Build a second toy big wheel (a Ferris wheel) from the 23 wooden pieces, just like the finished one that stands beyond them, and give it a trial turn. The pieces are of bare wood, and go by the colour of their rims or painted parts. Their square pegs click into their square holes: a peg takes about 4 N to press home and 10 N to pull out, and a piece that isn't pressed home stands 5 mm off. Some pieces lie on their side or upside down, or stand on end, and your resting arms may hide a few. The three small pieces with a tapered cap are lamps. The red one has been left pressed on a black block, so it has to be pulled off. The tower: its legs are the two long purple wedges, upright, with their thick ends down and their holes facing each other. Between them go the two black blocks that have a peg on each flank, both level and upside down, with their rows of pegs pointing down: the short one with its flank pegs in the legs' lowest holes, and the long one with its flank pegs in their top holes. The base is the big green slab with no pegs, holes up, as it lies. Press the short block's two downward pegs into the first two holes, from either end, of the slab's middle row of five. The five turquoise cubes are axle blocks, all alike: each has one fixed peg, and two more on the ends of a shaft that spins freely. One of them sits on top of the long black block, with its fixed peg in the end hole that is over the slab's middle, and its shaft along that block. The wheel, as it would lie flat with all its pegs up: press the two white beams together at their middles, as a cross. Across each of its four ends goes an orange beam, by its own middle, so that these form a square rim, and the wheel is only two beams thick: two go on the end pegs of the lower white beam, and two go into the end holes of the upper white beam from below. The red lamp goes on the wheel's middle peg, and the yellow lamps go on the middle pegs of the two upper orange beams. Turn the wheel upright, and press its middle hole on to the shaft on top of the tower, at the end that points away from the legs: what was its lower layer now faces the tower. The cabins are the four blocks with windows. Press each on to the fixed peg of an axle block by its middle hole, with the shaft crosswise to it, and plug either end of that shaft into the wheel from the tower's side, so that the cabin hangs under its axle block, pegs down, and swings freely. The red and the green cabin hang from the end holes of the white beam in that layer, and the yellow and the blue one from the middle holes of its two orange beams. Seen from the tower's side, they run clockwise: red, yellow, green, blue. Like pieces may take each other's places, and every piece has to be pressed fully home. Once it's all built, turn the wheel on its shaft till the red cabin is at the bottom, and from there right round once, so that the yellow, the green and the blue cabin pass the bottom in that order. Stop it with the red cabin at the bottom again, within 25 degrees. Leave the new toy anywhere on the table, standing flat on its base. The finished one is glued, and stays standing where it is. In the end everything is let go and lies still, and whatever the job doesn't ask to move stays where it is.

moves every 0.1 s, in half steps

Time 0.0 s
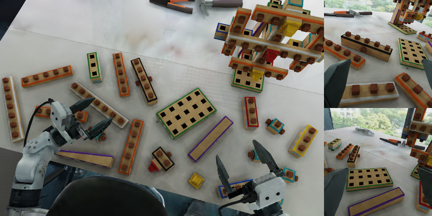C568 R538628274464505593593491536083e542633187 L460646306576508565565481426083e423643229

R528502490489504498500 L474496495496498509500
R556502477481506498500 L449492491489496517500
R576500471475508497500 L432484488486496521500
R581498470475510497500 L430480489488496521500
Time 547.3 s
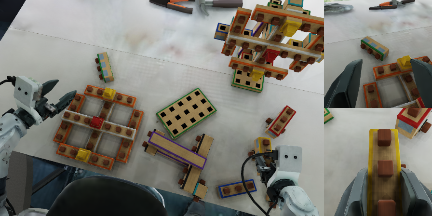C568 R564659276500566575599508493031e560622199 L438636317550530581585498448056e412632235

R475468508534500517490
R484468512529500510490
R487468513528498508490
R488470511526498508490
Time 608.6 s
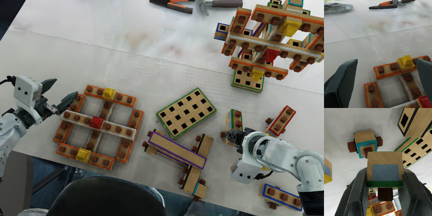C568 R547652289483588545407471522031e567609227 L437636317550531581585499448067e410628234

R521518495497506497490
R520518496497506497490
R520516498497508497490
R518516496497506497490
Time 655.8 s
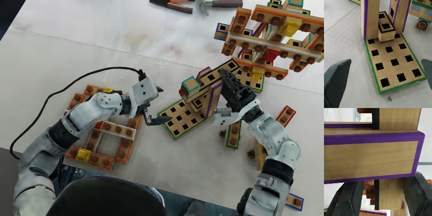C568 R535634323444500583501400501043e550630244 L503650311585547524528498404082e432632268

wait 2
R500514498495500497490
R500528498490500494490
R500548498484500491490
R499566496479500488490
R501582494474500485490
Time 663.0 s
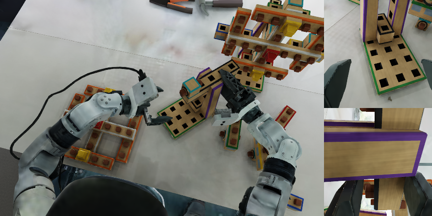C568 R535635324443499582500400498043e551629245 L503650311585547524528498404082e432632268

R500590490471502478490
R502610489464502475490
R503630487455502473490
R504654483448502469490
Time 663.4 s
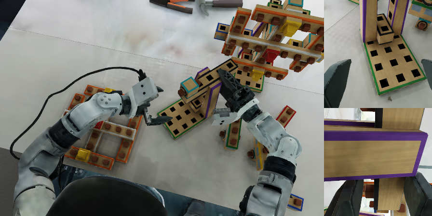C568 R535635324442500582497400498043e551628246 L503650311585547524528498404082e432632268

R504652481448502469490
R503648479450504470490
R505648474451504472490
R507648474451504472490
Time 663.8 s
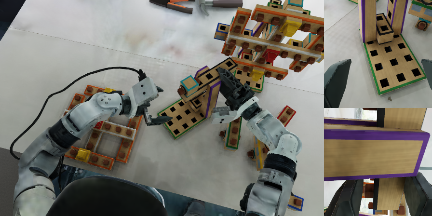C568 R535635325442500581495400497044e551627247 L503650311585547524528498404082e432632268

R507648474449504474490
R505648474449504474490
R504648472449504474490
R504648472449504472490
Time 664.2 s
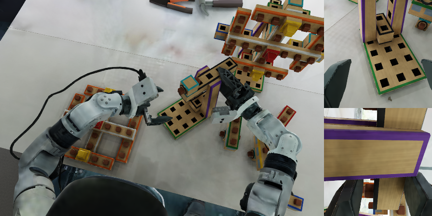C568 R535635325442500581496400497044e551627247 L503650311585547524528498404082e432632268

R504648472451504472490
R506648472449504474490
R506648472449504474490
R504648472449504474490
R504648472449504474490
R500500500500500500490
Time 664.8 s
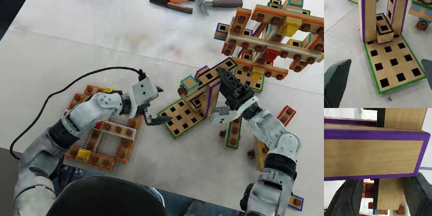C568 R535635325442501581495400497044e551627247 L503650311585547524528498404082e432632268

hold
R501512496
R500514498
R500518498493502497490
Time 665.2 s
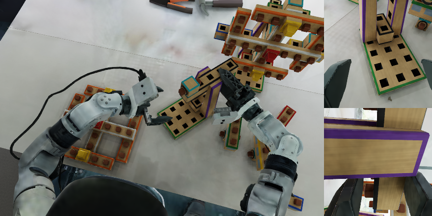C568 R535635325442501581496400498044e551627246 L503650311585547524528498404082e432632268

R498518500493502497490
R498518500493500497490
R498518502493500497490
R498518502493502497490
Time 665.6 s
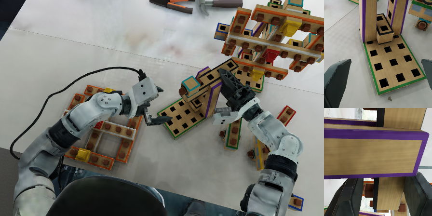C568 R535635324442501581496400498044e551627246 L503650311585547524528498404082e432632268

R498518500495502495490
R498518500495502495490
R498518502493500497490
R498518502493502497490
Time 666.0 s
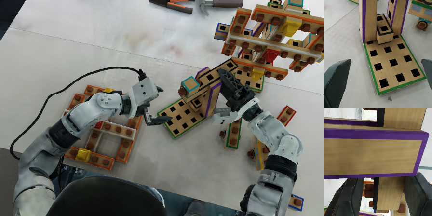C568 R535635324442501581496400498044e551627246 L503650311585547524528498404082e432632268

R498518502493502497490
R498518500495502497490
R498518502493500497490
R498518502493500497490
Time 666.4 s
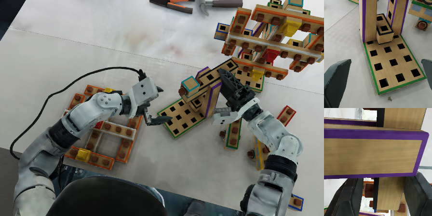C568 R535635324442501581496400498044e551627246 L503650311585547524528498404082e432632268

R498518502493502497490
R498518500495502495490
R498518500495502495490
R498518502493500497490
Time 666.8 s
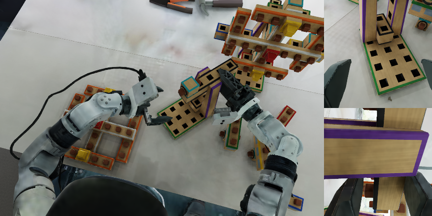C568 R535635324442501581496400498044e551627246 L503650311585547524528498404082e432632268

R498518502493502497490
R498518502493502497490
R498516500495502497490
R498518502493500497490
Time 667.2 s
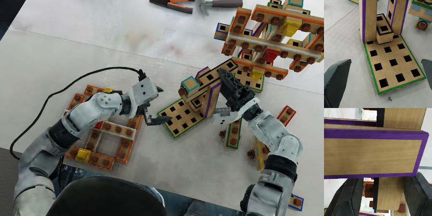C568 R535635324442501581496400498044e551627246 L503650311585547524528498404082e432632268

R498518502495500497490
R498512500495502497490
R498506500495502495490
R498498502493502497490
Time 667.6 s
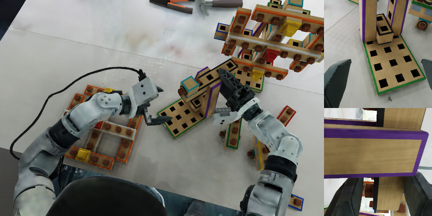C568 R535635324442502581495400499044e551628246 L503650311585547524528498404082e432632268

R498494502
R500490502
R500486502
R500486502
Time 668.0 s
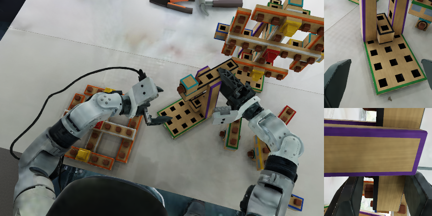C568 R535635324442506582494400503043e551628246 L503650311585547524528498404082e432632268

R498488502
R498488502
R498488502
R498488502
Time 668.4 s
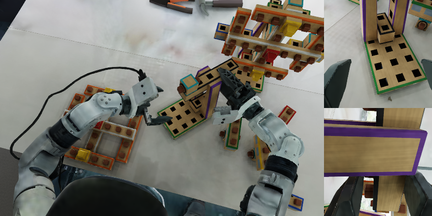C568 R535635324443507582493400503043e551628246 L503650311585547524528498404082e432632268

R498488502
R498488502
R498490502
R498492502
R498492502
R498492502
R498492500
R500492500
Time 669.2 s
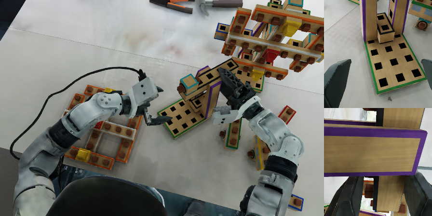C568 R535635324443507582493400503043e551628246 L503650311585547524528498404082e432632268

R498492500
R498492500
R498494500
R498494500
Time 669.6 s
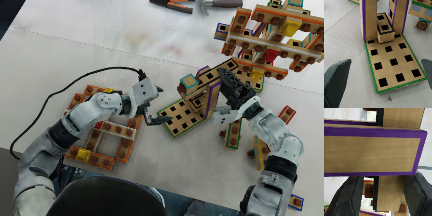C568 R535635324443507582493400503043e551628246 L503650311585547524528498404082e432632268

R498494500
R498494500
R500494500
R500494500
R500496500
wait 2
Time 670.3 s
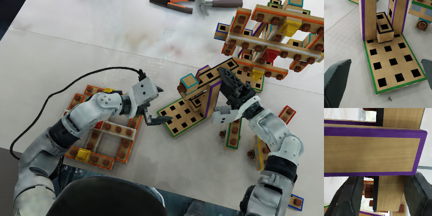C568 R535634324443506582494400503043e551628246 L503650311585547524528498404082e432632268

hold
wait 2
R505504495502508500490
R510508492502516500490
R510506490502518502490
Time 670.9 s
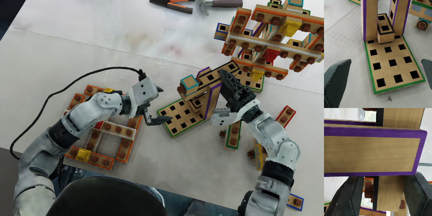C568 R536635323447504584495400502043e550631243 L503650311585547524528498404082e432632268

R509506494502514500490
R509510496500512500490
R506514499500506500490
R502520500
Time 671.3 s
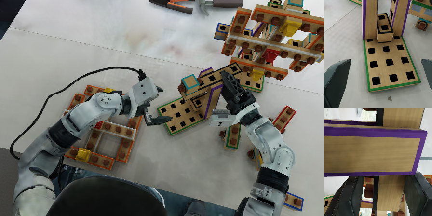C568 R537635323452502587496400500043e549635240 L503650311585547524528498404082e432632268

R500520500
R498520498495500495490
R498520498493500495490
R500520498493502495490
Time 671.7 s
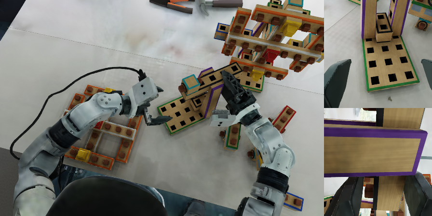C568 R537635323452501587496400499043e549634240 L503650311585547524528498404082e432632268

R500520498493502495490
R500520498493502497490
R500518498493500497490
R500518498
R500518498
R500516498
R500516498
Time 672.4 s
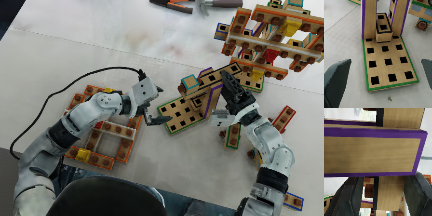C568 R537635323452501588496400499043e549635240 L503650311585547524528498404082e431632268

R500512498496500499524 L472494504502490498500
R500508498496500499524 L442488507503480495500
R500506498498500498520 L424480507505476495500
R501490496 L424472509507474492500
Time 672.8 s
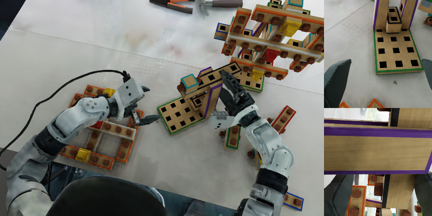C568 R537638322452505588494400503066e549635239 L493650312582546534539499408082e425632263

R504488491 L425470511507474492500
R506486489 L425470511507474492500
R514482472501500504500 L423470511507474492500
R521478458499500506500 L422470509507474492500
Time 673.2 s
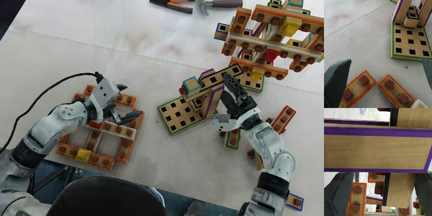C568 R539637319453505588495400503067e550636237 L479647313577543548553499415082e417631254

R526474449500500508500 L421470511507474492500
R517458464498498517488 L421468511508474492500
R506442480495500524488 L419470512509474494500
R502430489494500528494 L419472512507474494500
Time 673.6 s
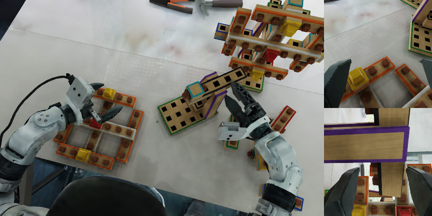C568 R541634313452507588504401510056e551637232 L464643314569539561566499425082e413629245

R500424490495500532500 L417472512507474494500
R498428490493500532500 L417472512507474494500
R498428490493502532500 L414474511507474494500
R498430490493502532500 L414476511505474495500
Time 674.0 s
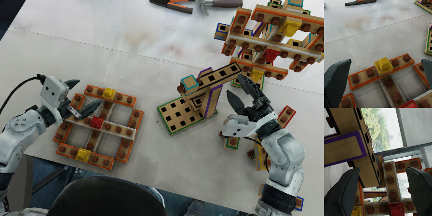C568 R541624312453506588521404518056e551637232 L450639316560534572577500436082e410628239

R498432490493500532500 L412478509505472495500
R498434490492500530500 L414480509505472495500
R496426491489500535500 L444486504503482495500
R495420489486500540500 L472494502500492498500
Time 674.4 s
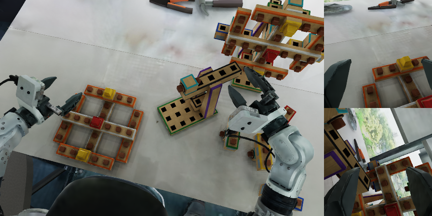C568 R540614311452504588540412526056e551637233 L438636317551530581585499447082e410628235

R497430486485502542500 L489500498
R498444484483502543500 L493504497
R499468486483502543500 L495504497
R497484486483502543500 L495506497
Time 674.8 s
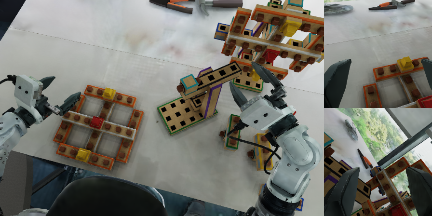C568 R539608308452503588561429535056e550637234 L438635317550530581585498448082e410628235

R497510486483502543500 L496504499
R497528486483502543500 L496502499
R497548486483502543500
R497554488484502540500
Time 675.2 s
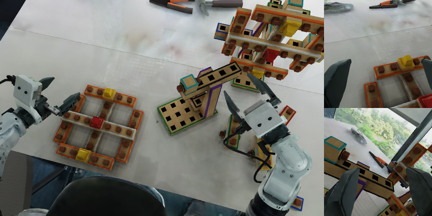C568 R538616306452502588577453543056e546641231 L437636317550531581585498448082e409627235

R497562488484502540500
R498564490484502538500
R501540494491502525500
R501534496493502522500
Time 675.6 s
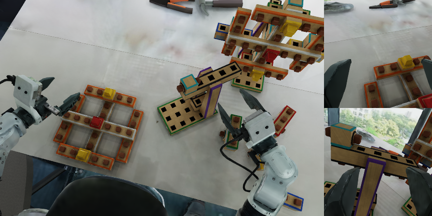C568 R537627303453502588585475546056e540646226 L437636317550531581585498448082e409627235

R499534496493502522500
R499540494491502525500
R500520498495502515500
R500516498497502513500
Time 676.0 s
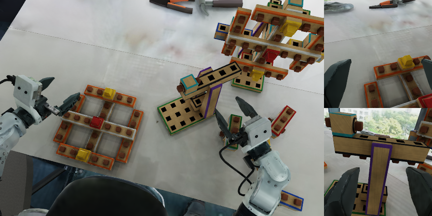C568 R537633302453501588588488547056e537647224 L437636317550531581585498448082e409627235

R500516498497502513500
R500520498497502513500
R500514498498502511500
R500510498500502508500
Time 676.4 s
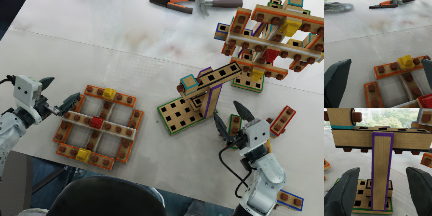C568 R537637302454501589589496546056e535648223 L437636317550531581585498448082e409627235

R500508498500500508500
R500508500500500508500
R498510500498500509500
R498504500
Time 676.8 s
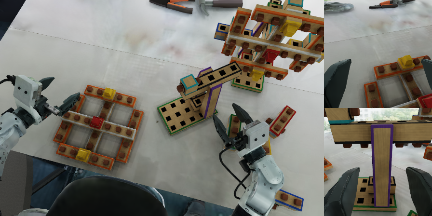C568 R537640301454501589589502546056e534648222 L437636317550531581585498448082e409627235

hold
R498496500
R498496500
R498496500
R498496500
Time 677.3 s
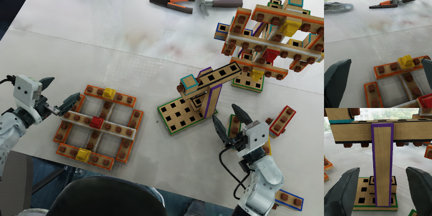C568 R536640301454501589589503546056e534648222 L437636317550531581585498448082e409627235

R500496500
R498496500
hold
hold
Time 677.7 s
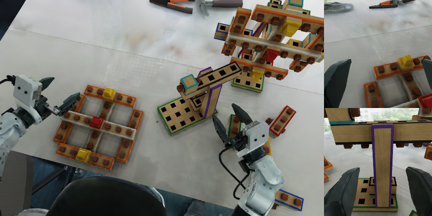C568 R536640301454500589589503546056e534648223 L437636317550531581585498448082e409627235

hold
hold
R490494519502502498500
R481490533503504497500
R482492531
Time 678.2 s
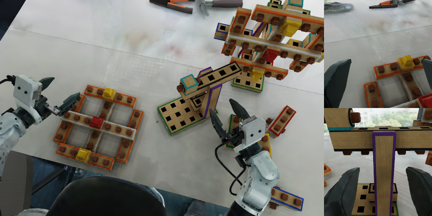C568 R534638304455499589589501545056e533648225 L437636317550531581585498448082e409627235

R485498526
R487502525
R487502525
R492504518
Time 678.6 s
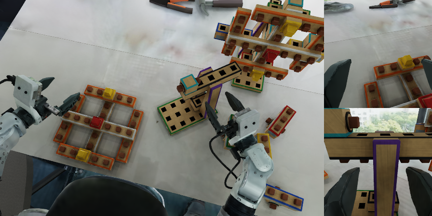C568 R532637308455498589589500545056e532648228 L437636317550531581585498448082e409627235

R493506516
R493506516
R492504518
R492502518500500498500
